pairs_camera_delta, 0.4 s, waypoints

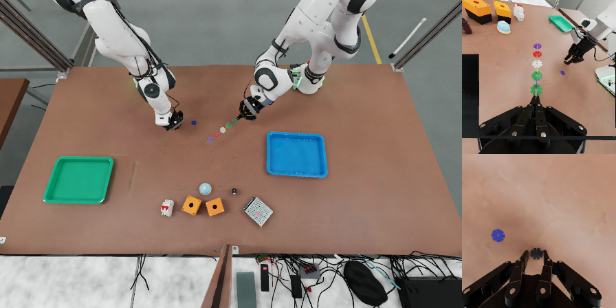R -335 -175 1154, 1 33 94, -73 65 -22, 38. L 46 -208 1065, -65 40 65, -60 -79 -11, 2. Camera 1043, -1 -34 -94

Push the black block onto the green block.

R: position x=-1 y=+0 z=+2 rotation rx=-0.2 ry=+1.3 rz=+3.6 grip=-1 | L: position x=+0 y=+0 z=+0 grip=-2
